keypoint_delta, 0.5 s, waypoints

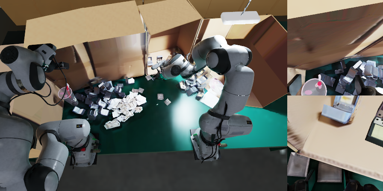R 91 1144 744, -29 84 45, 84 0 54, 52. L -488 762 550, 0 88 47, 100 -4 7, 89. Camera 1156, -1 90 44, 100 1 0

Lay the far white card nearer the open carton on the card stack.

R501497498504501502497500497 L500500500504500500495500500
